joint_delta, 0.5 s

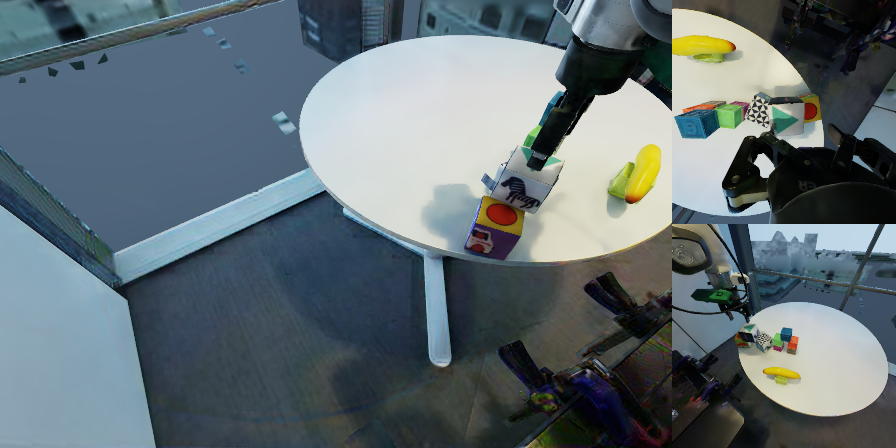R joints -4 0 -2 -144 0 145 -23, 463 -48 199, 1 -1 -100, -31 95 -1, 88. Camera 275 413 539, 56 -27 -78, -50 -86 -6

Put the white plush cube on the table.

R488542492526508514435500
